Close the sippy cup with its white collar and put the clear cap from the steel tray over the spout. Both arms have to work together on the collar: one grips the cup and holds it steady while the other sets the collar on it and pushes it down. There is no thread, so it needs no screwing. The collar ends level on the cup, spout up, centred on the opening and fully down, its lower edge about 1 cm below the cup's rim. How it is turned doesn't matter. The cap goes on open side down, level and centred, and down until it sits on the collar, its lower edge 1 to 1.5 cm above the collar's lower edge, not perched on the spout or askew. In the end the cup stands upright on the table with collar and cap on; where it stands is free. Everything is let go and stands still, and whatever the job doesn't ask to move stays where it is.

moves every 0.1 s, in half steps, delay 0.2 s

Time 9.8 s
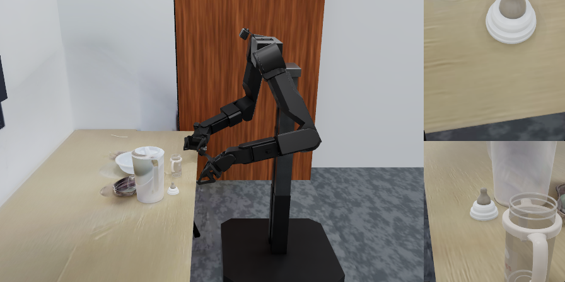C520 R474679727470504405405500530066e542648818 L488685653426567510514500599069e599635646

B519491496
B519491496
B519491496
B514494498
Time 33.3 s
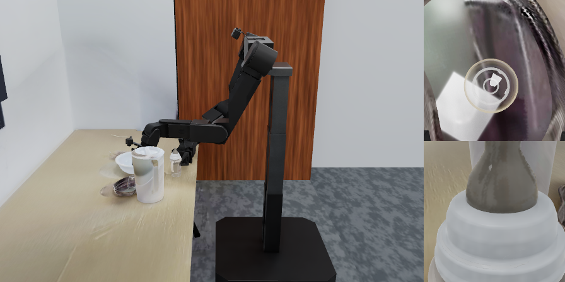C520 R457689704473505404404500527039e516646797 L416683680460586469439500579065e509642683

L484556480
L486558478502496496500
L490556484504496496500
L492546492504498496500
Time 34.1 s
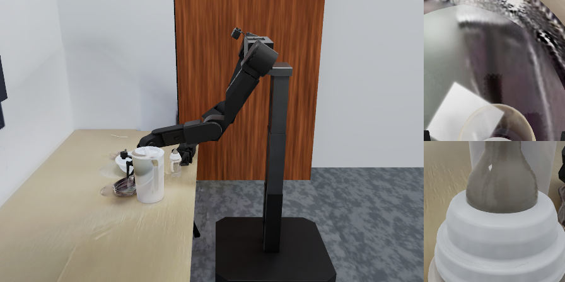C520 R457689704473505404404500527039e516646797 L410697674459585467439502580065e502638683

L500506506
L500502506
L500502506
L500502506
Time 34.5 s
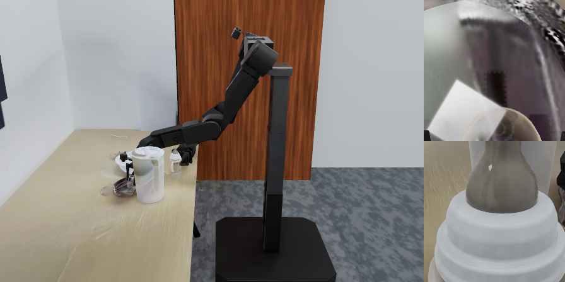C520 R457689704473505404404500527039e516646797 L410699674460586467439502580065e501638683

L500502506
L498500506
L498500504
hold
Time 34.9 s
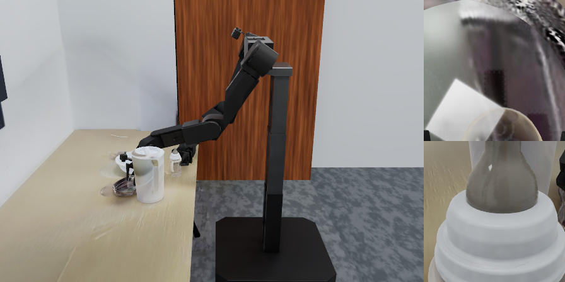C520 R457689704473505404404500527039e516646797 L410699673460586468439502579065e501638683

hold
L500500502500500502466
L500500502500500500466
L502502502502500500479
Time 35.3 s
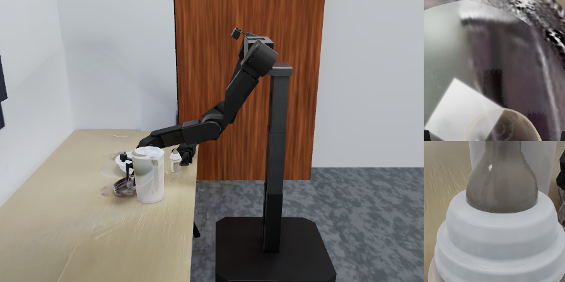C520 R457689704473505404404500527039e516646797 L410699673460586468439501579058e501638683

L502502502500500500491
L502502502500500500491
L502502502500500500491
L502490502
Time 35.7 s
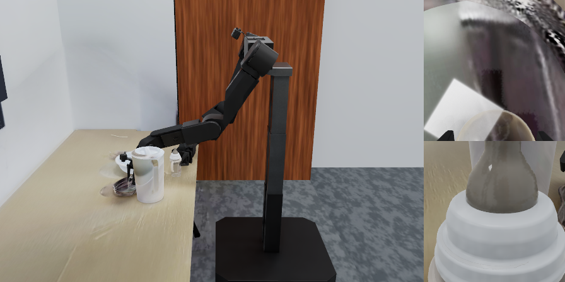C520 R457689704473505404404500527039e516646797 L410699673460586468439501579041e501638683

L504476504
L508444514
L516426522498506502490
L520416552498528506490
L526414574496548508490
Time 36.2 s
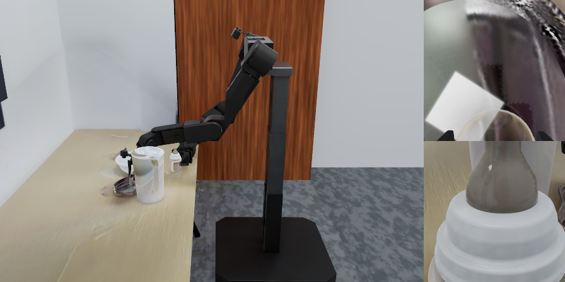C520 R457689704473505404404500527039e516646797 L412693676463588470438501579041e504639683

L538418580496556508490
L544420582496556508490
L546422570496556510490
L552430558498556508490
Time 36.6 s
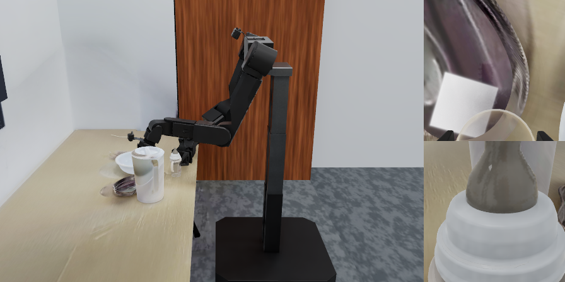C520 R457689704473505404404500527039e516646797 L419679692455588484466500594041e513644678

L556450532498554504490
L550464518496556504490
L550470508496554504490
L554474504496554504490
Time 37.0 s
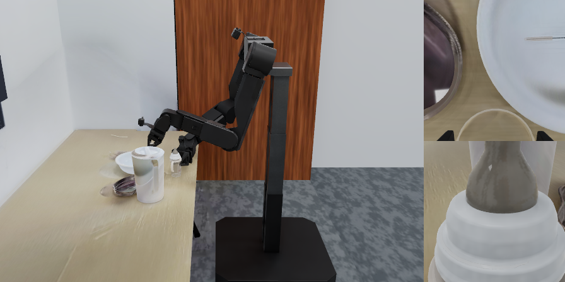C520 R457689704473505404404500527039e516646797 L428668703451587502501498600041e520645670

L560478502496554504490e522464408
L562480500494554502490e514456406
L560482496492554502490
L558480502496552502490
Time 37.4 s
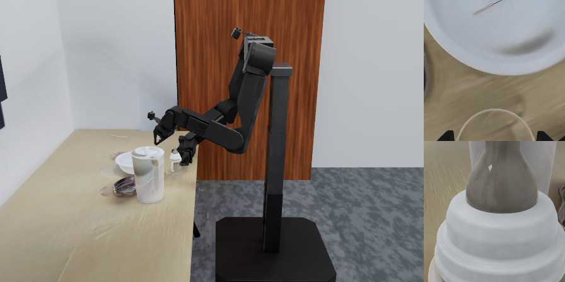C520 R457689704473505404404500527039e516646797 L439662706455586524544498590041e525640653

L552484502496548502490
L546488498496542502490e494450440
L534494498496534500490e488454450
L522496494494530502490
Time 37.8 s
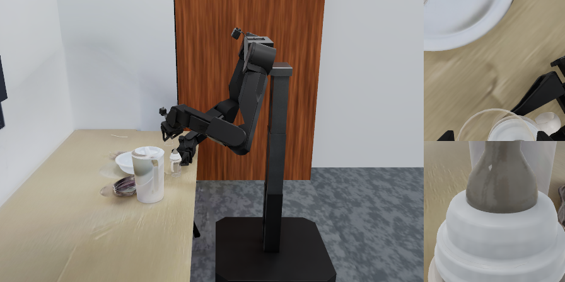C520 R457689704473505404404500527039e516646797 L450658707466586538573499568041e526632640

L516506500498520502490
L518524496498510500490
L514540494
L510554492496500496490
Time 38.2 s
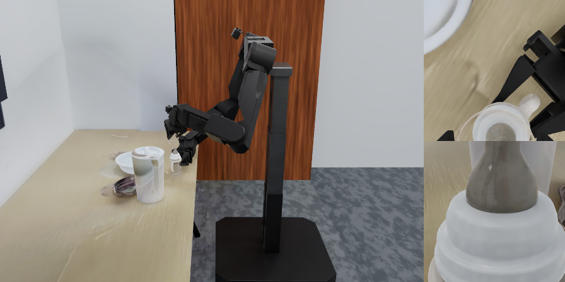C520 R457689704473505404404500527039e516646797 L455657708471585544584501553041e525626634

L510558492494500494490
L508552496496500494490
L508540498
L510536500
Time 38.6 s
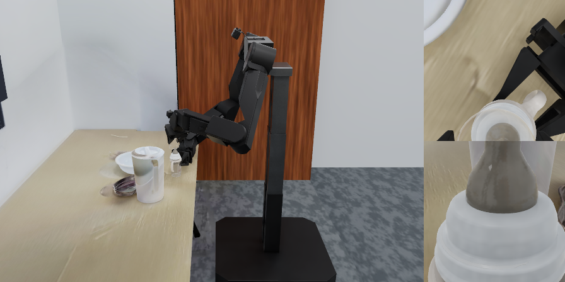C520 R457689704473505404404500527039e516646797 L455662707471585543585502553041e526626633

L510526504
L508520504
L506514504
L508514504
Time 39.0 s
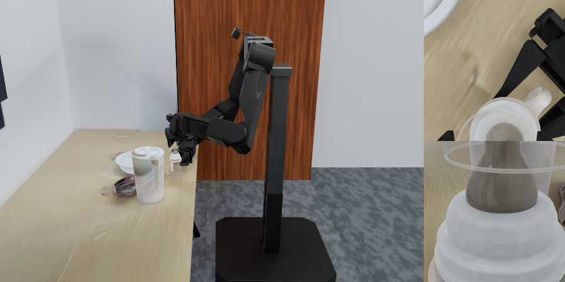C520 R457689704473505404404500527039e516646797 L455666707472586543585501553041e527627634

L508514502
L508514502
L506510502
L504506502
hold
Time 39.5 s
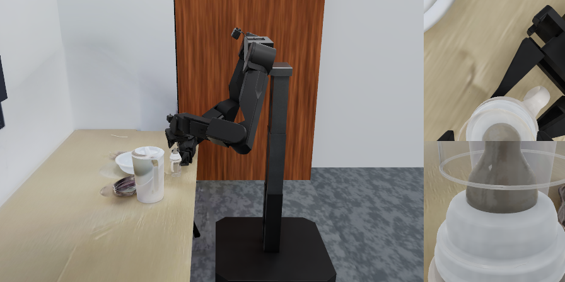C520 R457689704473505404404500527039e516646797 L456667707472586543585501553041e527627634

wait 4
L502508500
L502514502
L504512502
L502512502
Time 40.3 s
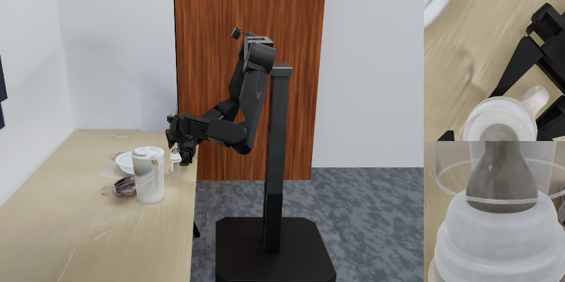C520 R457689704473505404404500527039e516646797 L456668707473586542585501553041e527627634

L500512500
L502514500
L502514500
L500510500
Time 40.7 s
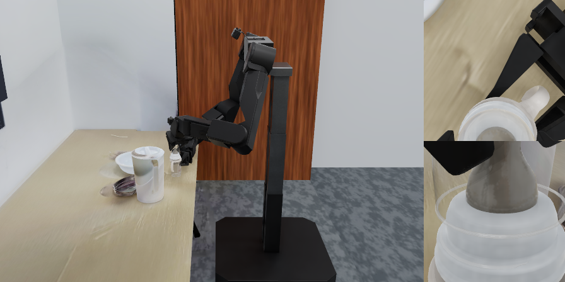C520 R457689704473505404404500527039e516646797 L456671707473586542585501553041e527628635

L500510500
L500506500
hold
hold
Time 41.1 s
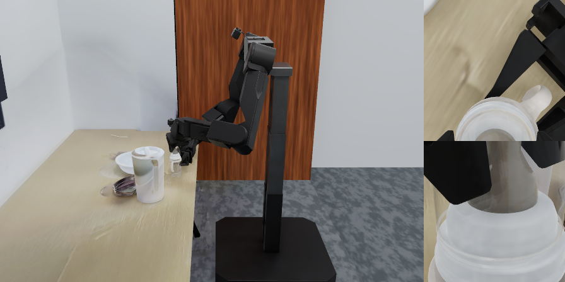C520 R457689704473505404404500527039e516646797 L456672707473586542585501553041e528628635

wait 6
R500500500500500500528 L502502500500500500532
R500500500500500500528 L502502500500500500532
R500500500500500500521 L500500500500500500524
L494494500500500502505
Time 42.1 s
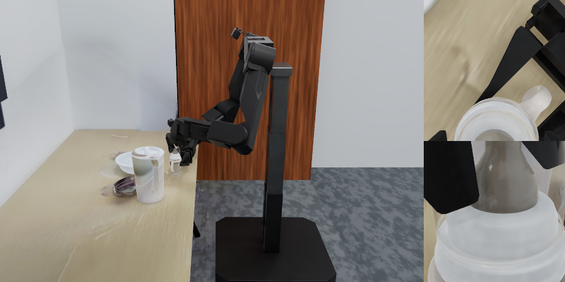C520 R457689704473505404404500527045e516646797 L456673707473586543585501553048e528628635

L494492500
L496494500
L496494500
R504500510 L498482498
R506498522 L500470494
R514494550 L504438490
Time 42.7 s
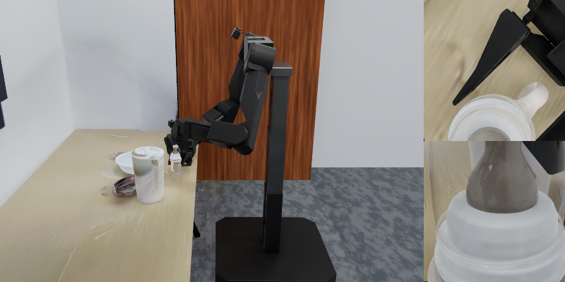C520 R457689704473505404404500527065e516646797 L457674707474587542585500553071e528629635

R520498584 L502414480
R518486594 L502404468500500508500
R514464580 L504404468500500508500
R508446548 L508422474
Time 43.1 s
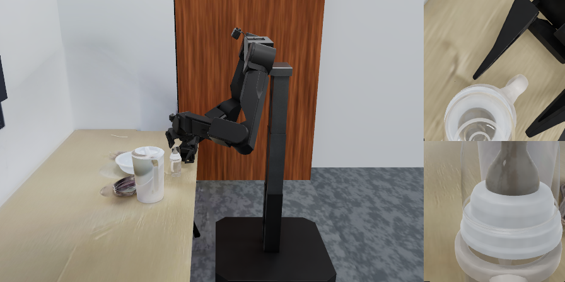C520 R461688712474506404403501526065e520648805 L460664706476587543585498552071e529626632

R504446534496500506500 L504432478
R502464526 L502452484e492462470
R500480524 L498466486e490462472
R500494516 L502482488
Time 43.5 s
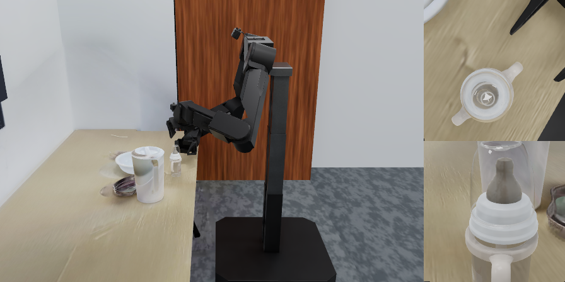C520 R463680721474505404403500526065e527648814 L461651702474586544585499553071e529621627

R502498510 L504492498
R502500510 L504496500
R500500510 L504496500
R500502510 L504496498
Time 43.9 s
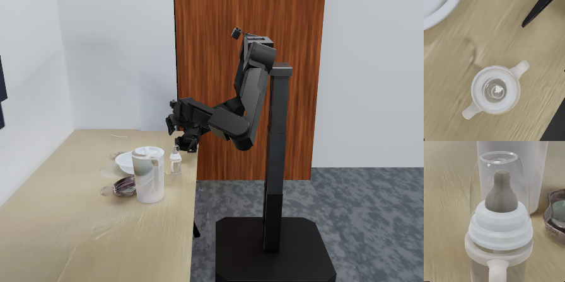C520 R463678722474505404403499526065e528648816 L461649701473586543585500553071e528617624

R498502512 L504496498
R500502510
R500502506
hold
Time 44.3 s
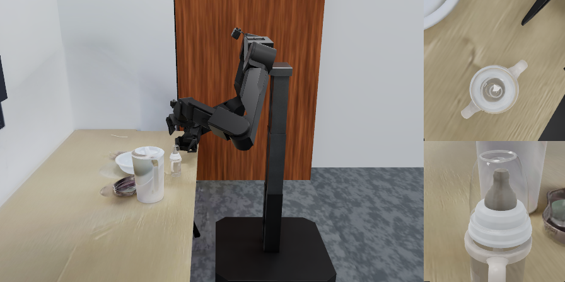C520 R463679723474505404404499526065e528648816 L461648701473586543585500553071e528617624

hold
hold
hold
hold
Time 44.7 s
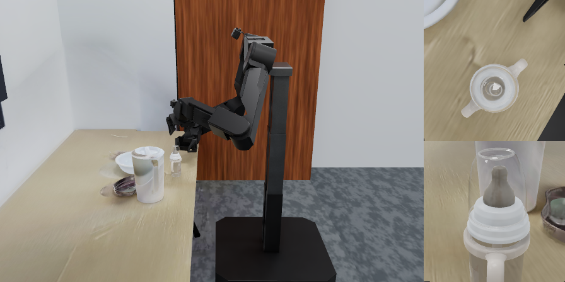C520 R463679724473505404404499527065e529648816 L461648701473586543585500553071e528617624

hold
hold
hold
hold
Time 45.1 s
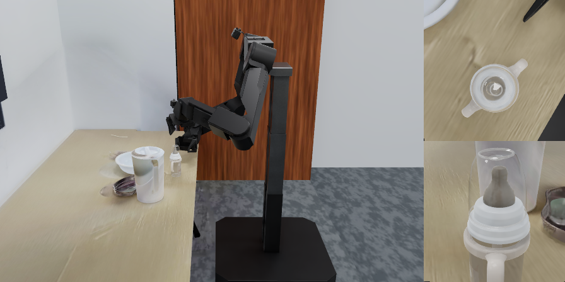C520 R463679724473505404404499527065e529648816 L461648701473586543585500553071e528617624

hold
hold
hold
hold
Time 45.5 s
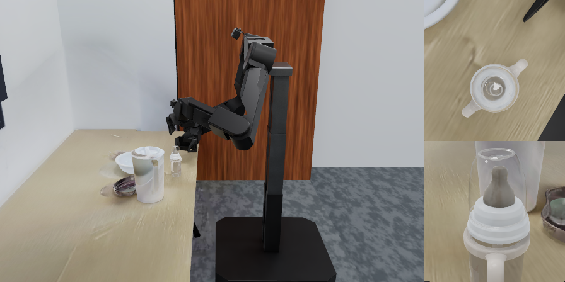C520 R463679724473505404404499527065e529648816 L461648701473586543585500553071e528617624

done
